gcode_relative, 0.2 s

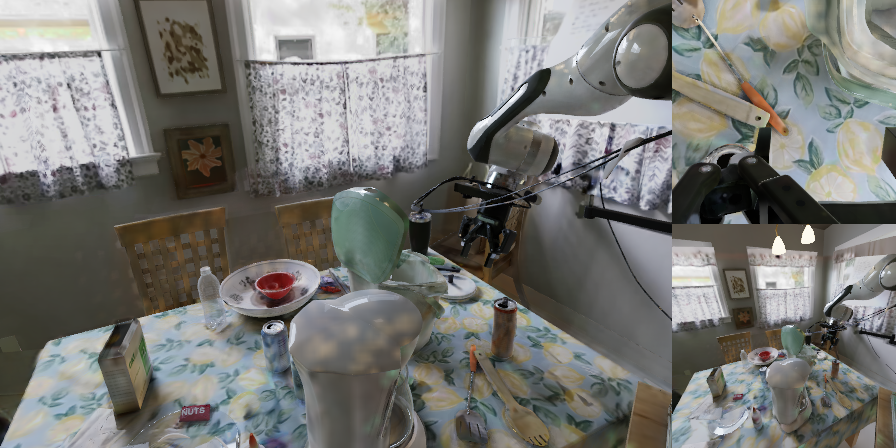R 489 -293 247, 11 41 -90, 95 -30 -2, 69. Camera 171 558 701, 63 -68 -37, -75 -66 -6

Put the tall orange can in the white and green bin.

G91 G1 X-29.6 Y-6.8 Z-20.6 A0.0 B-0.3 C0.5 S68.3
